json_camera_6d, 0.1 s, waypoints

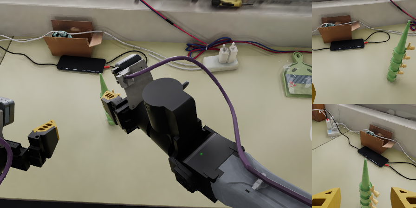R -71 -30 544, -59 -49 64, 79 -52 34, 42. L -251 30 529, 25 -60 76, 97 21 -15, 93. Camera 699, 0 -54 -84
{"right": {"position": [-0.071, -0.030, 0.544], "rotation": [-0.167, -0.702, -0.692, 0.786, -0.518, 0.336], "gripper": 0.042}, "left": {"position": [-0.251, 0.030, 0.529], "rotation": [0.073, -0.768, -0.636, 0.966, 0.213, -0.147], "gripper": 0.093}}

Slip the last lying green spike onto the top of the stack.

{"right": {"position": [-0.069, -0.030, 0.546], "rotation": [-0.177, -0.708, -0.683, 0.794, -0.513, 0.326], "gripper": 0.042}, "left": {"position": [-0.250, 0.031, 0.528], "rotation": [0.077, -0.769, -0.634, 0.966, 0.216, -0.144], "gripper": 0.093}}
